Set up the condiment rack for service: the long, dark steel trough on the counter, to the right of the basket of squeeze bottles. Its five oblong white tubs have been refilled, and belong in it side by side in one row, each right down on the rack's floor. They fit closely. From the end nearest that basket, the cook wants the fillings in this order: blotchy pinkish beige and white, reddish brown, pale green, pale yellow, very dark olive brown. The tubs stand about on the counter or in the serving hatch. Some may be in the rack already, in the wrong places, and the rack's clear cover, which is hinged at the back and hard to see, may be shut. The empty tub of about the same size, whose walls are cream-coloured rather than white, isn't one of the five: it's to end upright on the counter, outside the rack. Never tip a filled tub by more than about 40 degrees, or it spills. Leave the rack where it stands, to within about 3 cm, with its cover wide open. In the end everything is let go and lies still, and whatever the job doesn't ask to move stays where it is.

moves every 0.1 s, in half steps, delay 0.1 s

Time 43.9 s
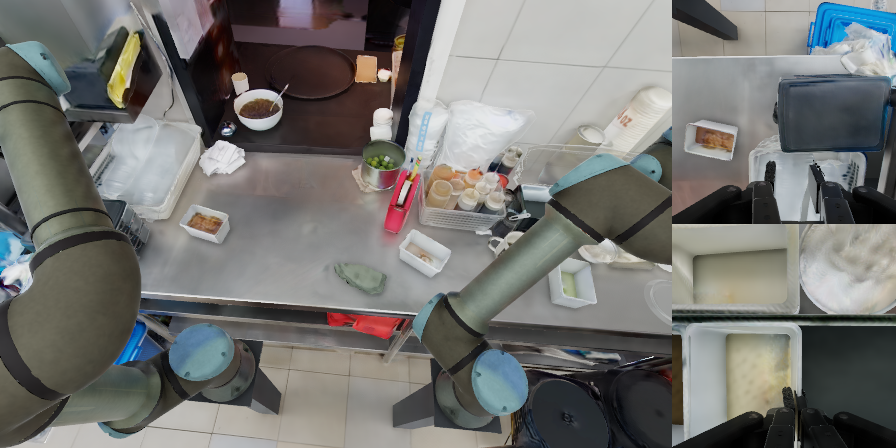C557 R735717411510600498401510512003 L353638376502599517400501510030

hold
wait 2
R498500500500500500527
R498500500500500500527
R498500500500500500527
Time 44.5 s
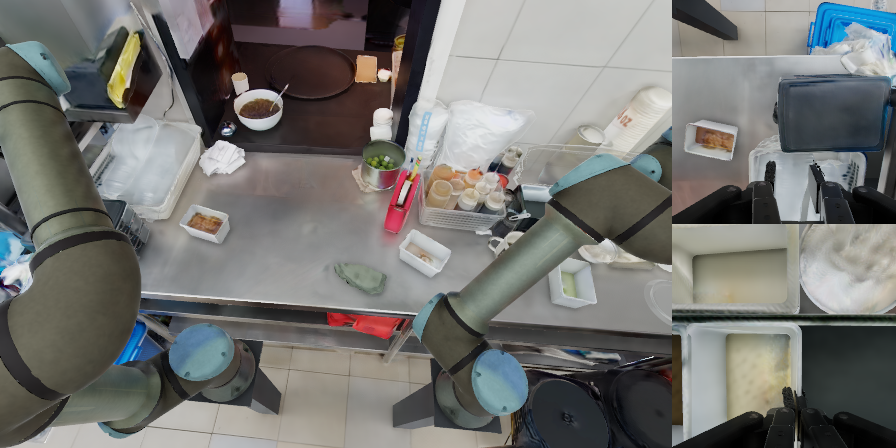C557 R735718411509600498401510512013 L353638376502599517400501510030

R500498500500500500516
R500472500
R500446500
R500452500
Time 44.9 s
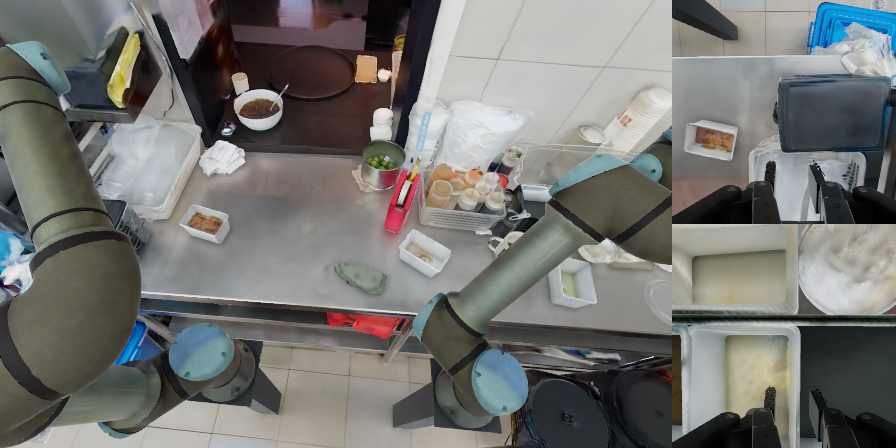C557 R735716411509600497401509512030 L353638376502599517400501510030

R500476500
hold
R500496500
hold
hold
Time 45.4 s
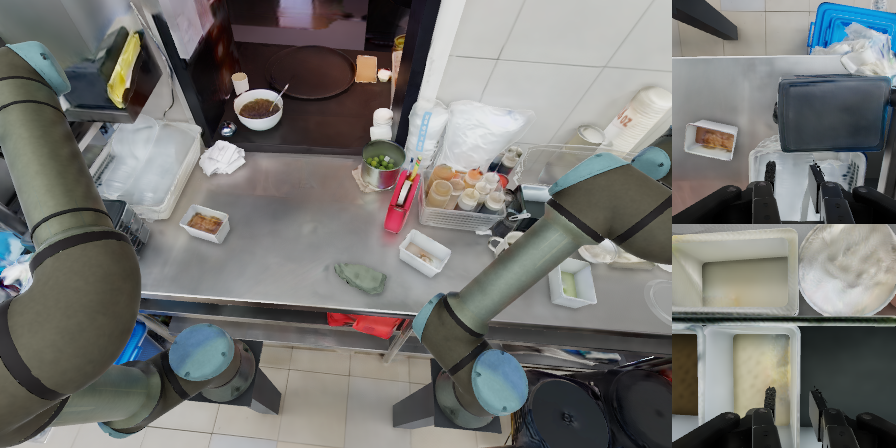C557 R735711411509600498401510512030 L353638376502599517400501510030

hold
R498496496
R486488482
R469476459500504500500
R450466436
R434460417502506500500
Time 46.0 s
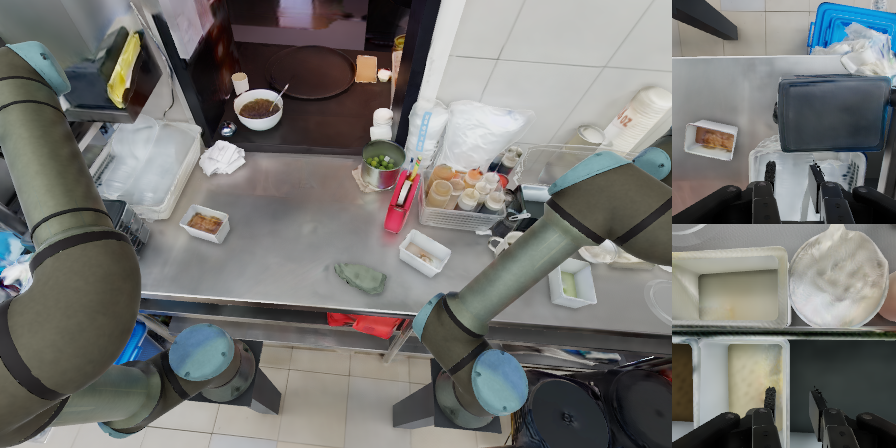C557 R731708406509600497401510513030 L353637376502599517400501510030

R418458401502506500500
R402462391502508498500
R387470383500508498500
R377482380500508498500
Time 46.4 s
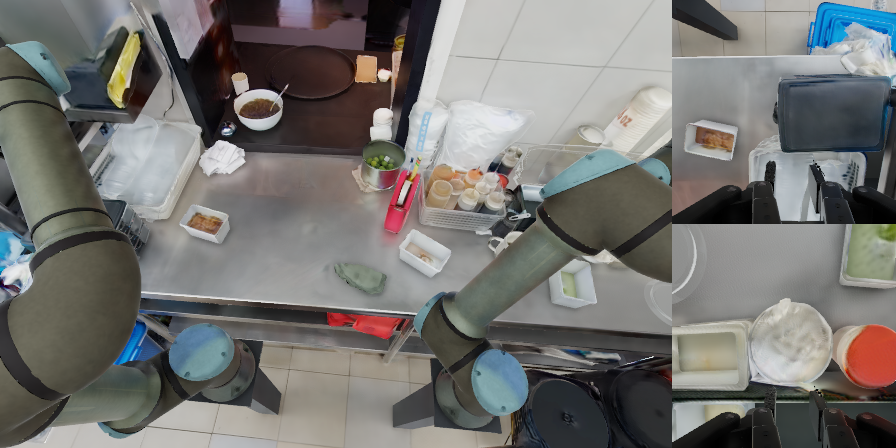C557 R714701388510599498402510517030 L353637376502599517400501510030

R373492382500508500500
R371504387500508500500
R379514396500506500500
R388520409500506498500
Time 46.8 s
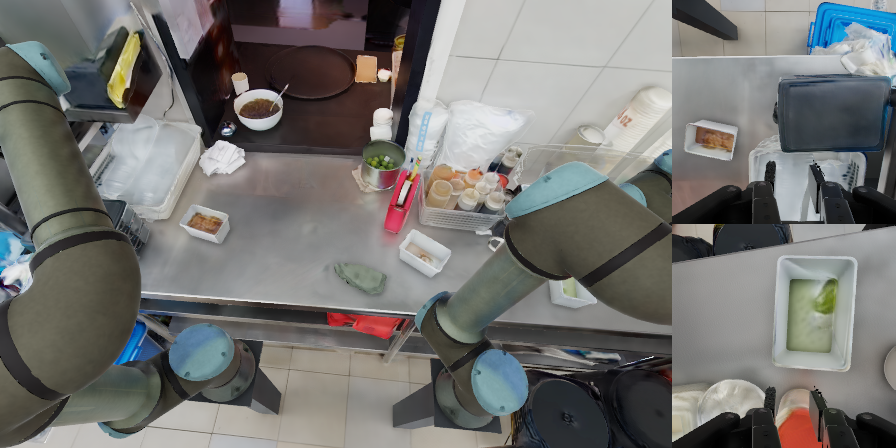C557 R688701364510599497403510522030 L353637376502599517400501510030

R406522425
R429520444502504498500
R457514465
R482508486
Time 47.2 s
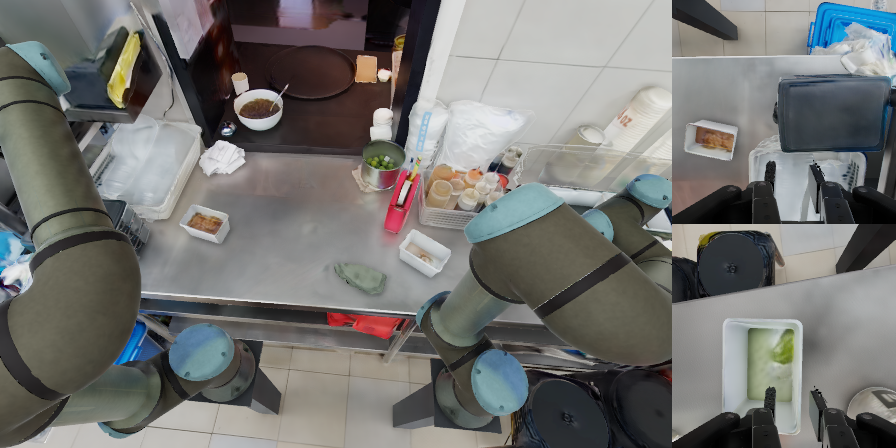C557 R673704353511599498404511524030 L353637376502599517400501510030

R498502496
hold
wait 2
R504522502
R509566505
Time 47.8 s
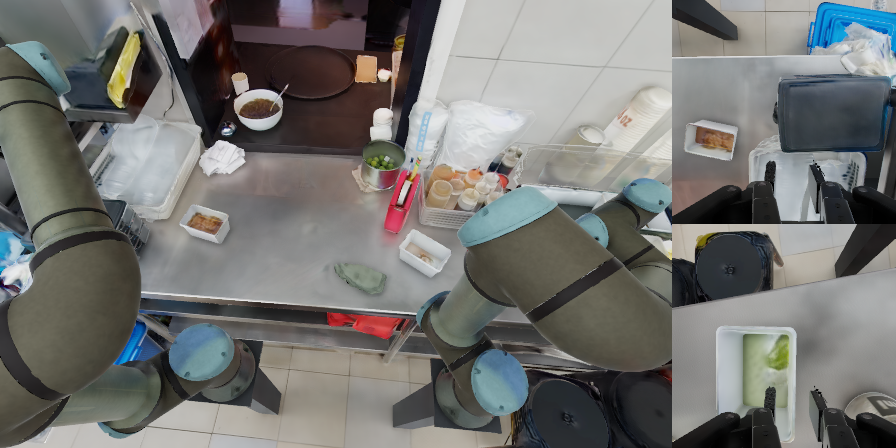C557 R673705353511599498404512524030 L353637376502599517400501510030

R509606507498502502500
R504598503
R500552502
R498514500
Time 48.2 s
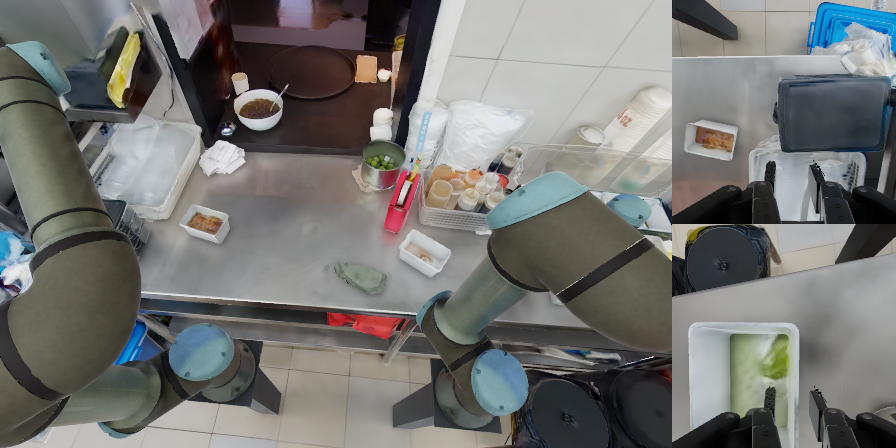C557 R674720353510599497404511525030 L353637376502599517400501510030

hold
hold
hold
R500500500500500500470
R500500500500500500470
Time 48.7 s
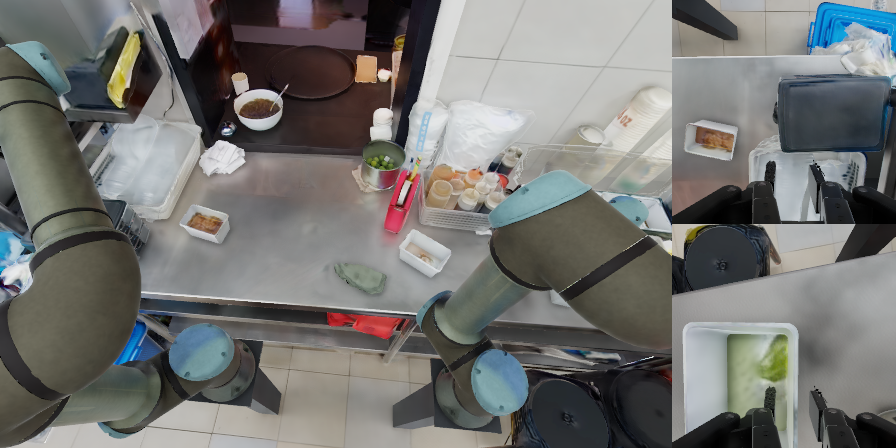C557 R674721353510599497404511525029 L353637376502599517400501510030

R500500500500500500470
R500500500500500500485
R500468500500500500495
R500436500
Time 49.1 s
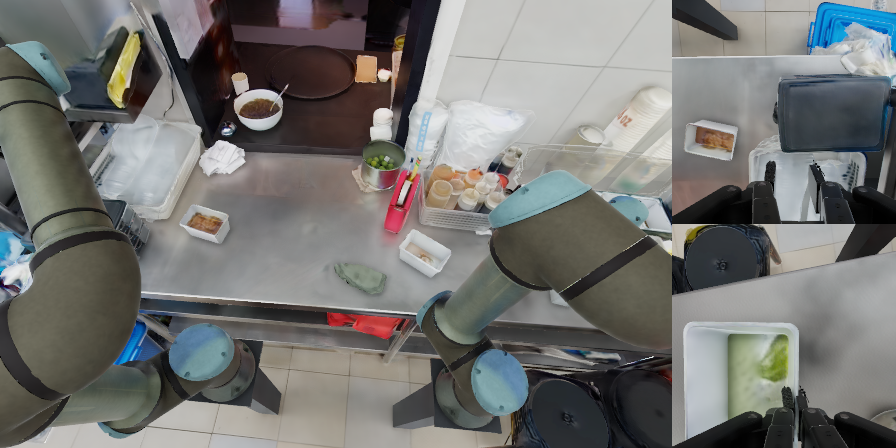C557 R674720353510599497404510525004 L353637376502599517400501510030

R512398486502494498500
R523386471502490498496
R538384451502482498496
R543392442500476500496
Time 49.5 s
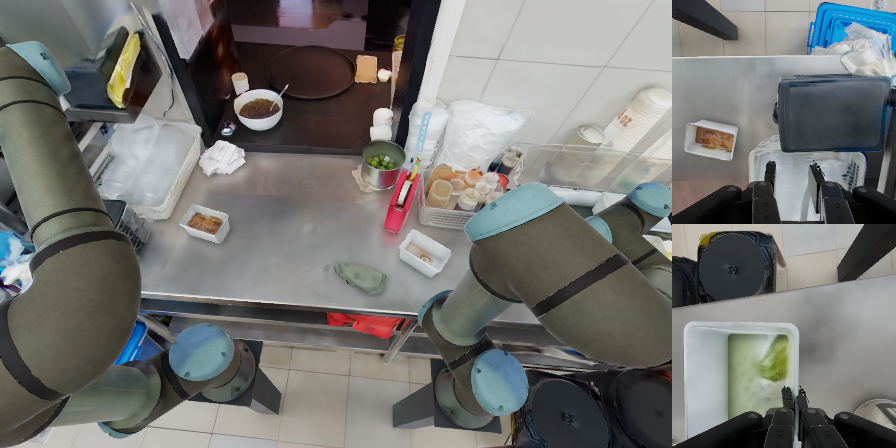C557 R677700349511599498403511519004 L353637376502599517400501510030

R531436458500482500496
R514472482500492500496
hold
hold
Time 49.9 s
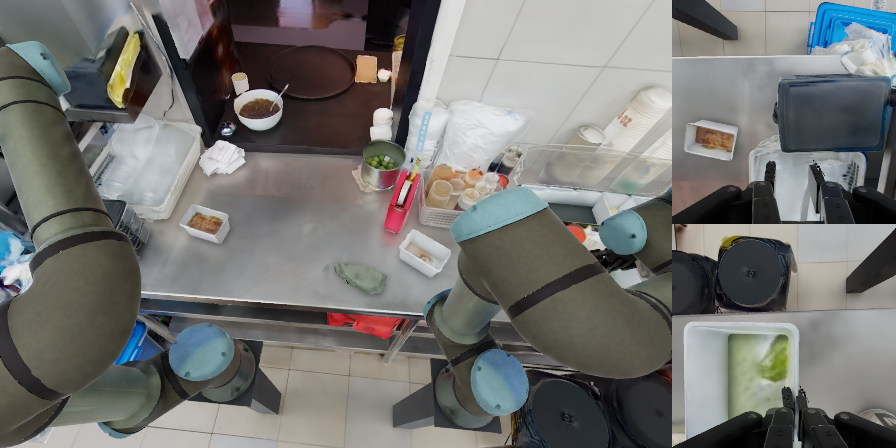C557 R681693344511599499401511511004 L353637376502599517400501510030

R509496509
R528488533
R557478572
R580474609
R594480642
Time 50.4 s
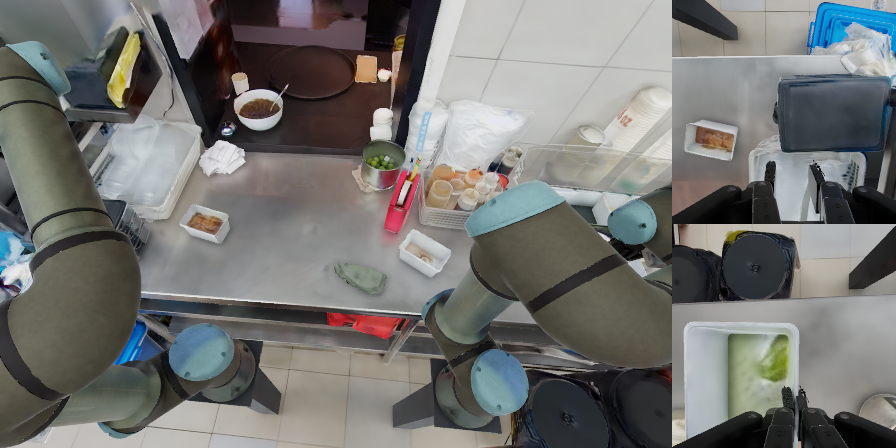C557 R688690352511599499401511511004 L353637376502599517400501510030

R595492668
R587506685
R572520693
R555532685
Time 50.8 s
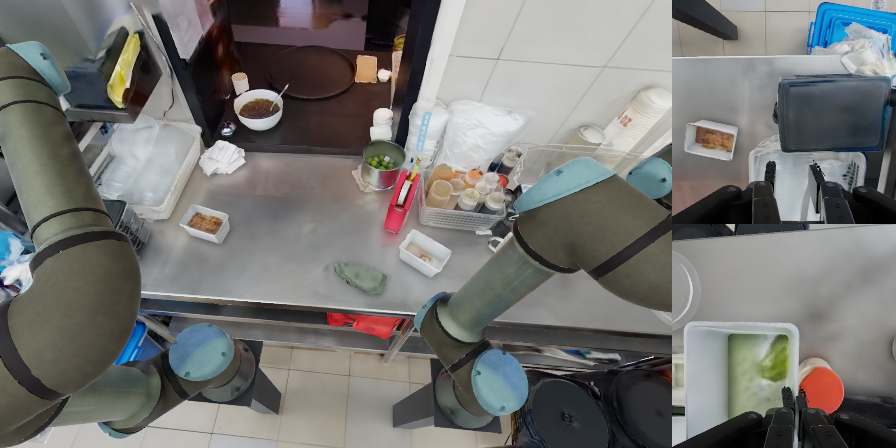C557 R704689383511599499401511511004 L353637376502599517400501510030

R536540665
R520538631
R508528584
R502512536
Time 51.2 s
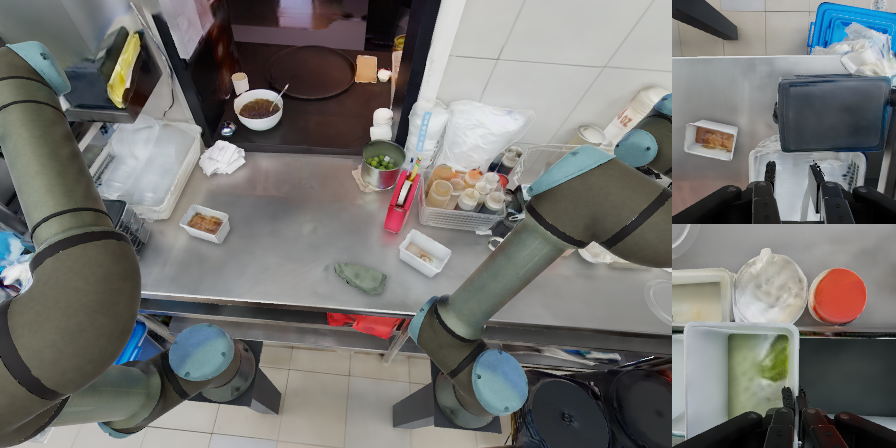C557 R711695413511599499401511511004 L353637376502599517400501510030

R501504508
hold
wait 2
R502544502
R502626502
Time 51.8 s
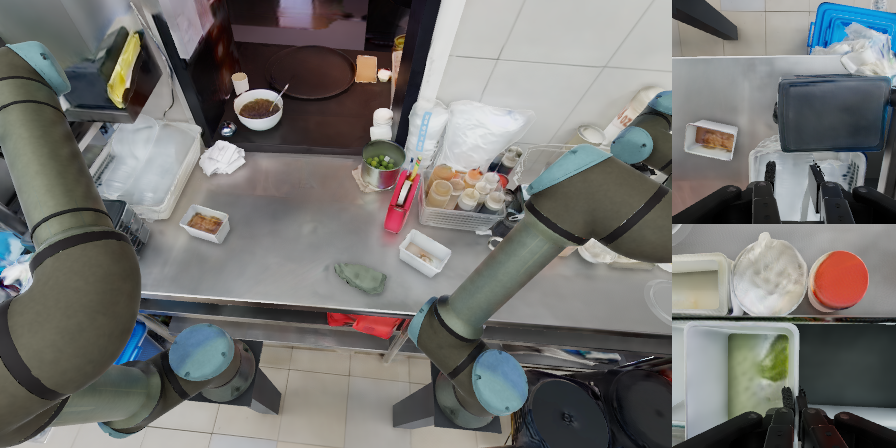C557 R711697414511599499401511511004 L353637376502599517400501510030

R498660498498500500496
R496604497
R498530498
hold
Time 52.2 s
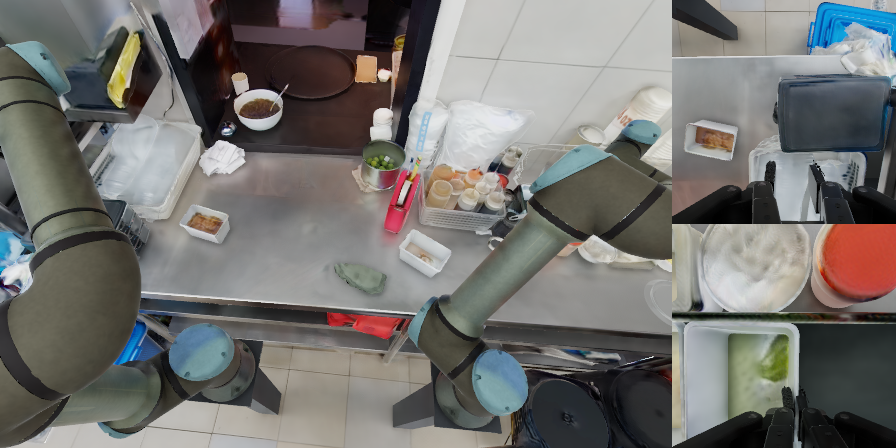C557 R711717414511599498401511511004 L353637376502599517400501510030

hold
hold
R500500500500500500526
R500500500500500500526
R500500500500500500526
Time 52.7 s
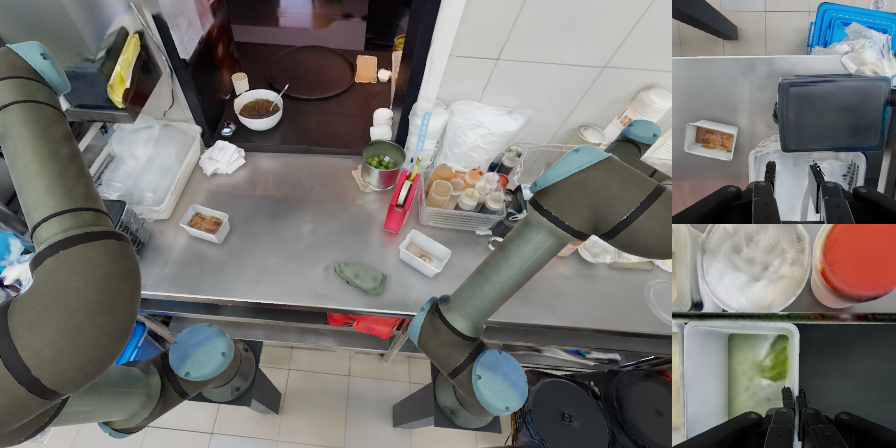C557 R711717414511599498401511511014 L353637376502599517400501510030

R500500500500500500515
R496468500
R492436499
R457408497500494500500
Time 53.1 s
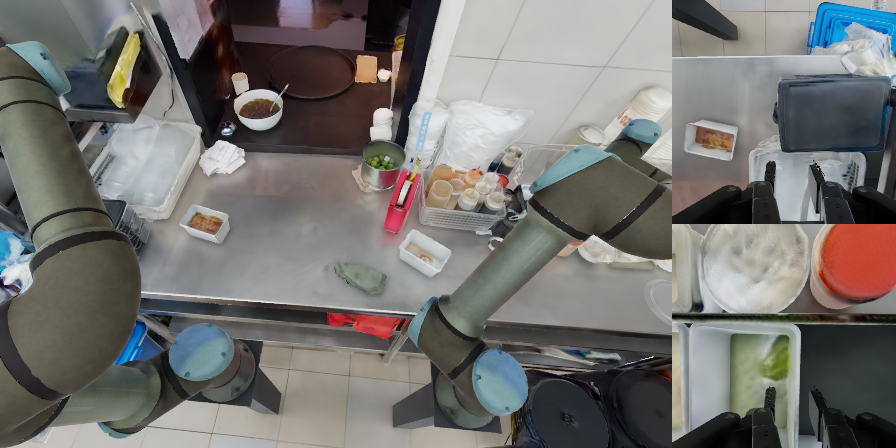C557 R710713414511599498401511511030 L353637376502599517400501510030

R427406495500486500500
R396412492500472500500
R392422493500462500500
R386426492502456500500
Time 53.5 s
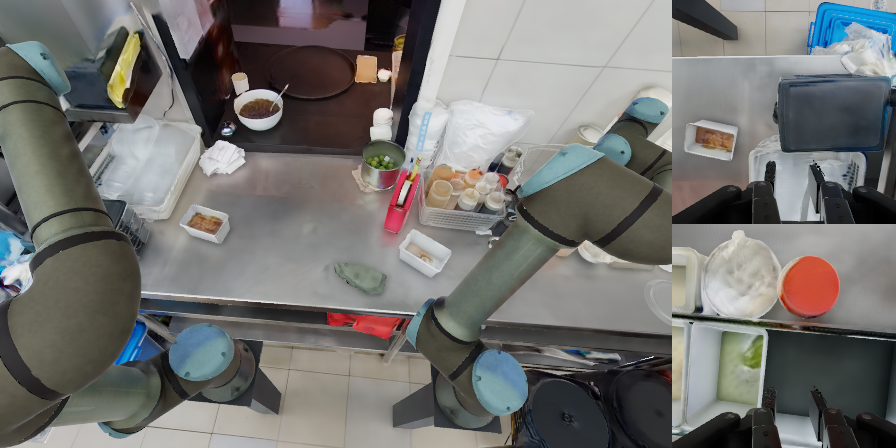C557 R695697412511599499401511496030 L353637376502599517400501510030

R388428491502454500500
R388426491502454500500
R388428491500454500500
R388428491500456500500
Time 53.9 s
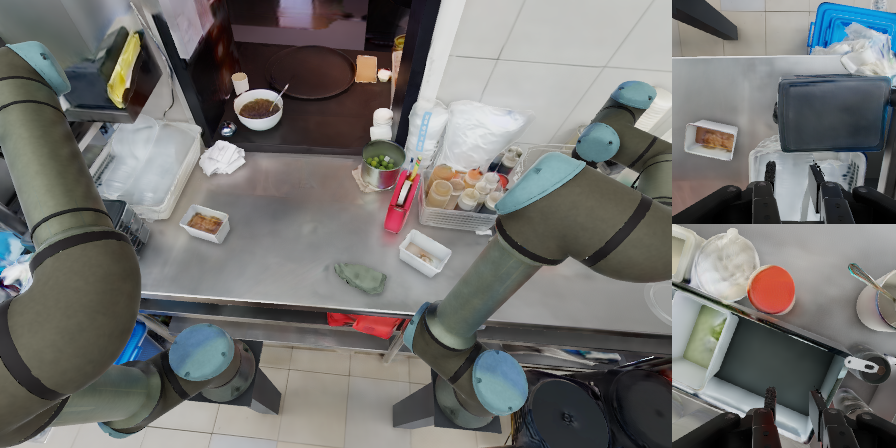C557 R674684411510599503406511468030 L353637376502599517400501510030

R386428490500456500500
R386428492500456500500
R386428492500456500500
R388428491500456500500
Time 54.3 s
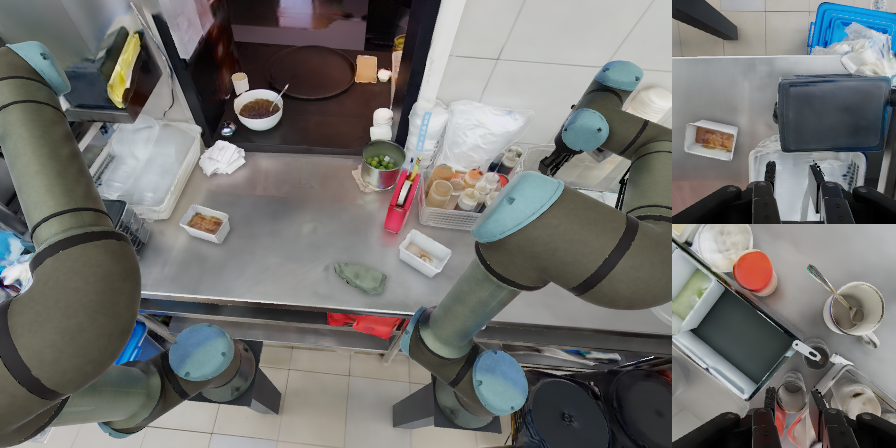C557 R653670410509599505419511443030 L353637376502599517400501510030

R388428489502456500500
R388428489502456500500
R386426492502454500500
R388426491500454500500
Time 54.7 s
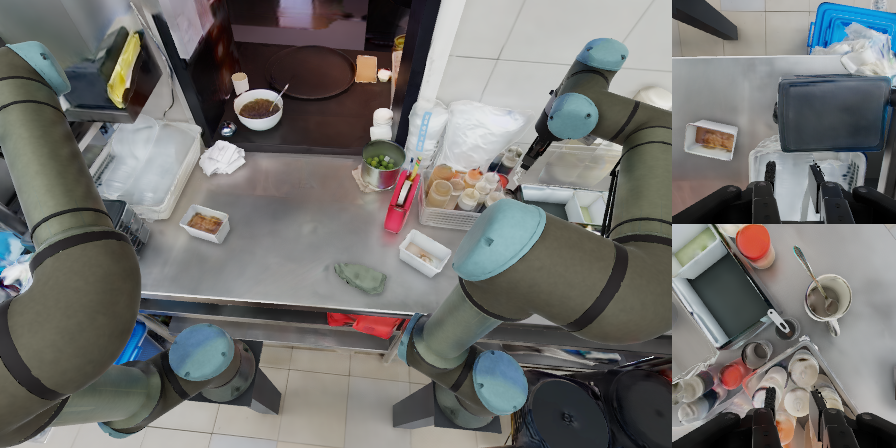C557 R633658408507599508438511422030 L353637376502599517400501510030

R388426491500454500500
R390428491500456500500
R390430491502458500500
R431454494502474500500
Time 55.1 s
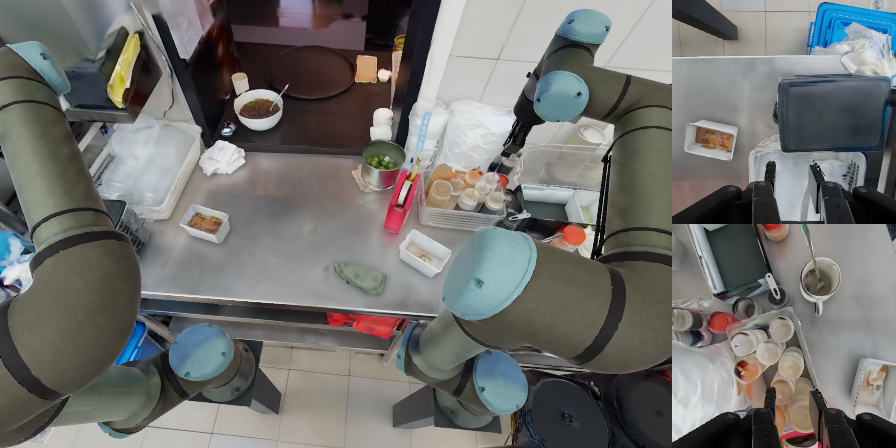C557 R612645406504599510463511408030 L353638376502599517400501510030

R471478497500490500500
hold
hold
hold
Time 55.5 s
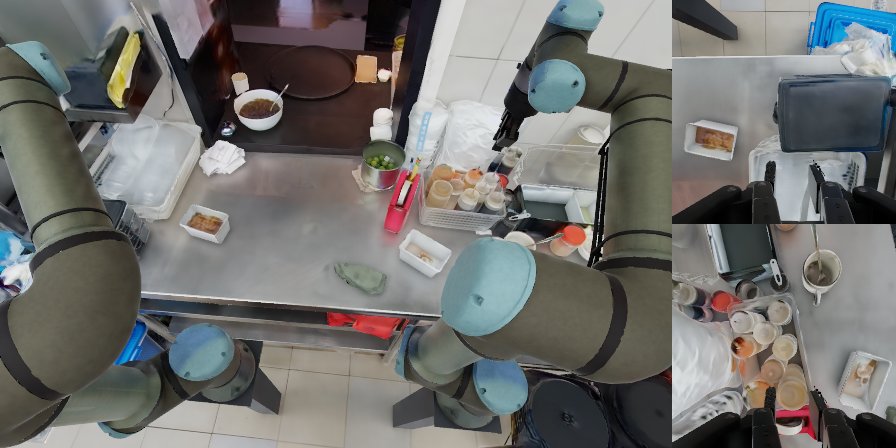C557 R608642406504599510467511406030 L353638376502599517400501510030

hold
R493502507
R475502525
R446502553
R413506579500500502500
R375512600
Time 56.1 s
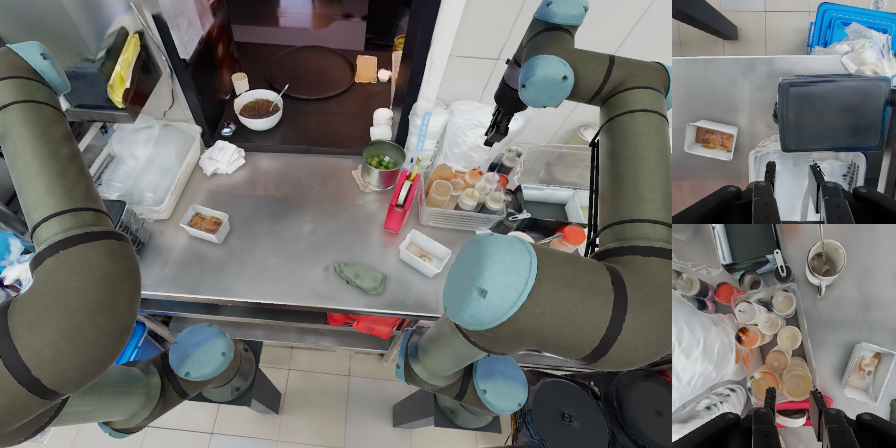C557 R602642412504599510467511406030 L353638376502599517400501510030

R336522610498500502500
R294532615
R257548608
R219562590498498500500
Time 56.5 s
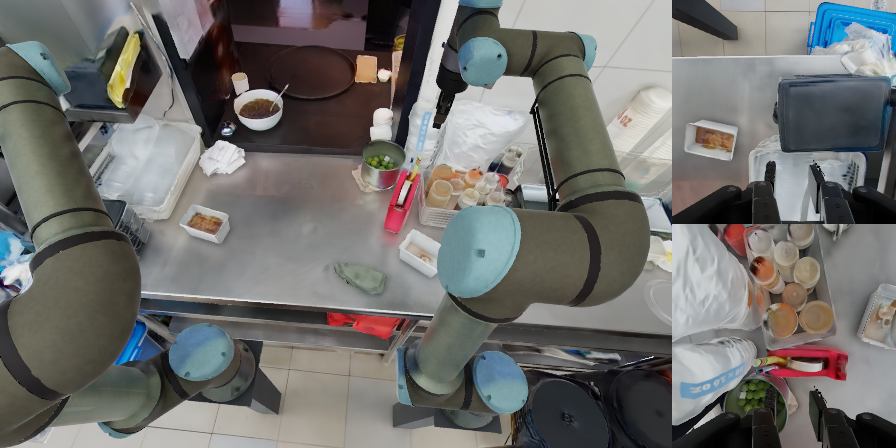C557 R570647432503600509467510406030 L353638376502599517400501510030

R313544551
R290554531
R242572513
R271564507
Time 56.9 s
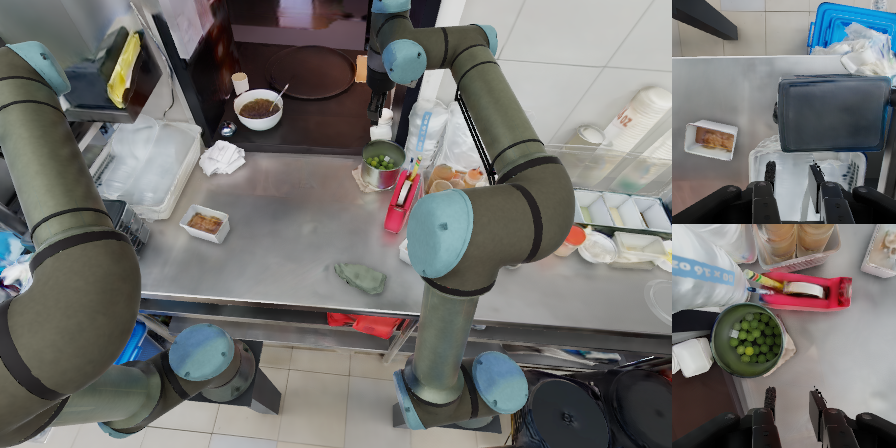C557 R529656442503600509467509406030 L353638376502599517400501510030

R272570481
R236586451
R267576452
R284580427500500498500
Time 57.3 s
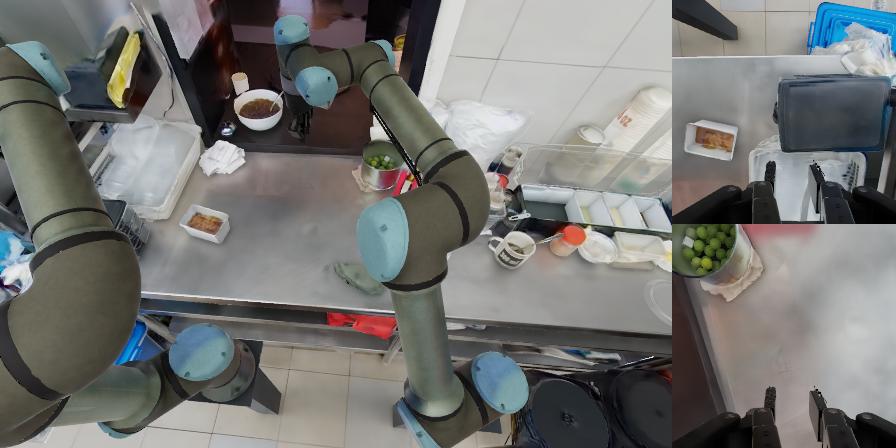C557 R480671438503600509468509406030 L353638376502599517400501510030

R266592397
R293582406
R322580397
R322584374502500500500
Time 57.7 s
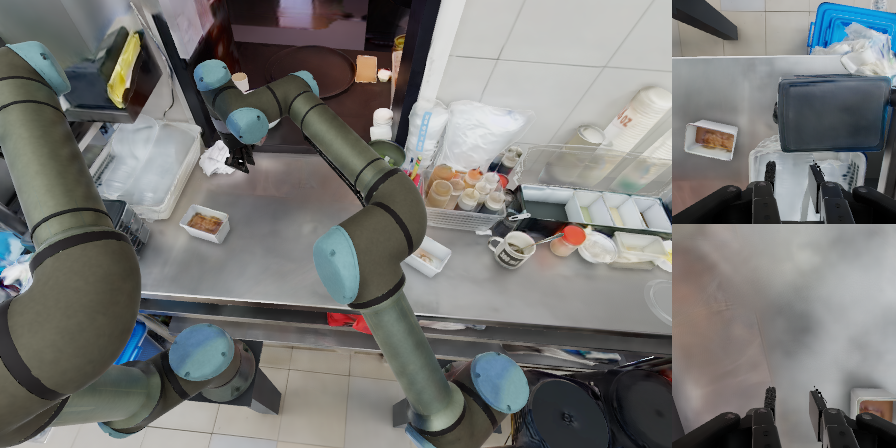C557 R442686422503600509467509406030 L353638376502599517400501510030

R345574388
R379564398
R389560399
R376570378
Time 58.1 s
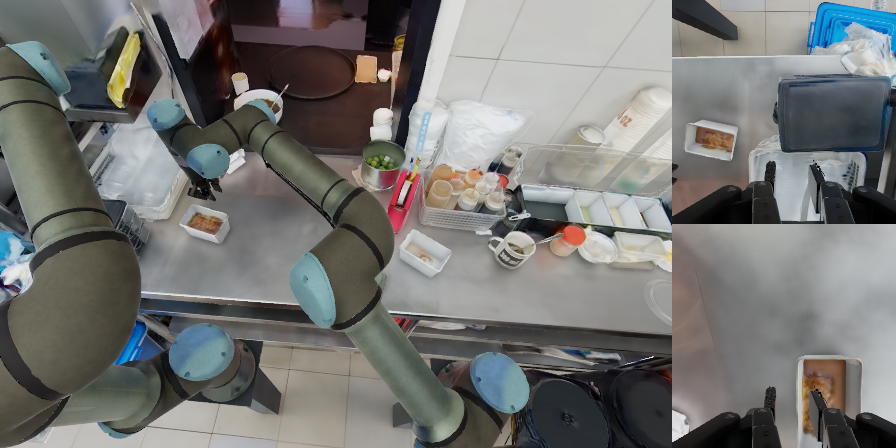C557 R412700399503599510468510406030 L353638376502599517400501510030

R431544426502500498500
R472520469
R493506493
hold
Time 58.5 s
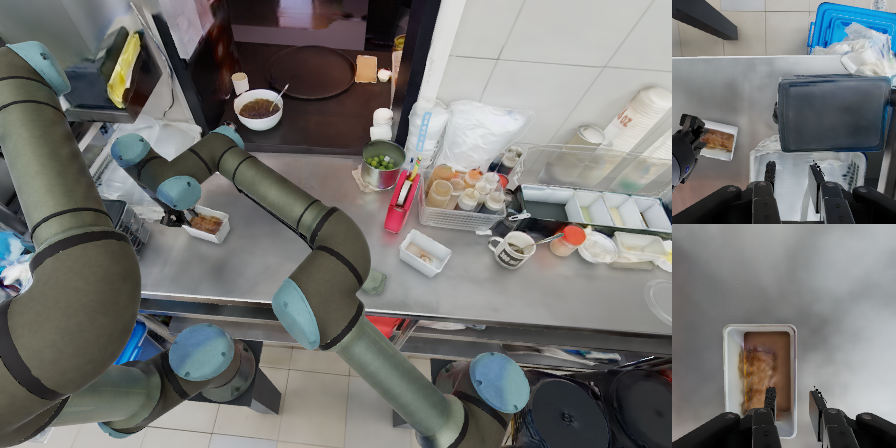C557 R404705390504599511468511406030 L353638376502599517400501510030

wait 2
R500534500
R500592502500498500500
R502614500
R502570500
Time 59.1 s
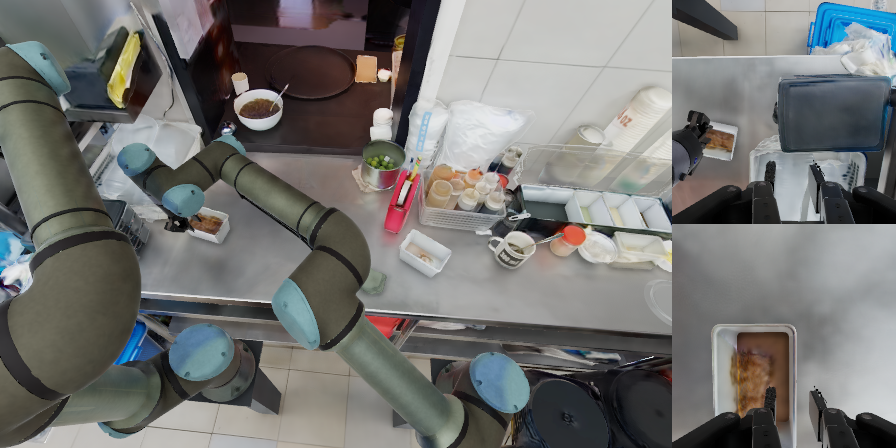C557 R404718390504599511469511406030 L353638376502599517400501510030

R502520500
hold
hold
hold
R500500502500498500470
